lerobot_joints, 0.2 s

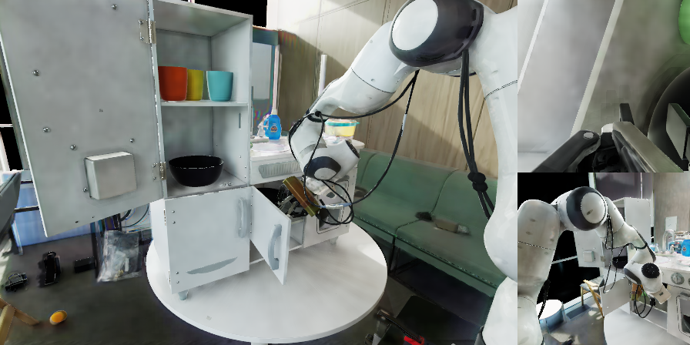R joints -20 25 7 -120 95 165 -31, 636 -157 226, 62 15 -77, 75 18 64, 30. Camera 55 485 629, 71 -64 -29, -67 -75 3
{"j1.pos": -20.2, "j2.pos": 24.9, "j3.pos": 7.0, "j4.pos": -119.8, "j5.pos": 95.3, "j6.pos": 165.3, "j7.pos": -30.6, "grip.pos": 35}

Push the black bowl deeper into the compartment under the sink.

{"j1.pos": -21.0, "j2.pos": 22.5, "j3.pos": 6.8, "j4.pos": -122.8, "j5.pos": 92.6, "j6.pos": 163.1, "j7.pos": -28.4, "grip.pos": 34}
